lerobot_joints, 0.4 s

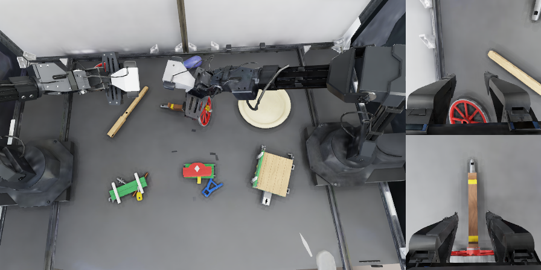R joints -21 18 13 0 30 -5, 183 4 88, 17 45 -88, 96 -29 4, 35. L joints 38 -3 44 36 14 14, 272 175 100, 49 -38 -78, -84 2 -54, 37. Camera -162 -30 810, 31 -1 -95, -6 -100 -1
{"right_j1.pos": -21.1, "right_j2.pos": 18.0, "right_j3.pos": 13.5, "right_j4.pos": -0.2, "right_j5.pos": 30.2, "right_j6.pos": -5.1, "right_grip.pos": 56, "left_j1.pos": 37.7, "left_j2.pos": -2.8, "left_j3.pos": 43.7, "left_j4.pos": 36.3, "left_j5.pos": 14.2, "left_j6.pos": 14.0, "left_grip.pos": 59}

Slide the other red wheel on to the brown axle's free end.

{"right_j1.pos": -21.6, "right_j2.pos": 27.7, "right_j3.pos": 0.9, "right_j4.pos": 2.4, "right_j5.pos": 41.7, "right_j6.pos": -7.8, "right_grip.pos": 58, "left_j1.pos": 46.3, "left_j2.pos": 1.0, "left_j3.pos": 32.6, "left_j4.pos": 18.7, "left_j5.pos": 36.3, "left_j6.pos": 34.5, "left_grip.pos": 60}
